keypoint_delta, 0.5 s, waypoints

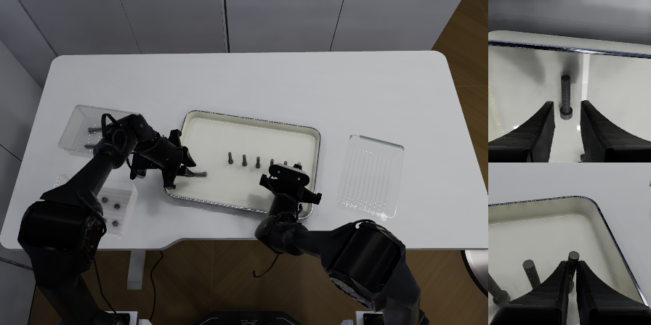R 112 826 377, 30 42 85, 94 3 -35, 6. L -155 829 385, 40 92 5, 4 -7 100, 21. Camera 869, -2 90 44, 100 2 0

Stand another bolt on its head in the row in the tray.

R502499498509495499497494504 L500500500500500504500500495
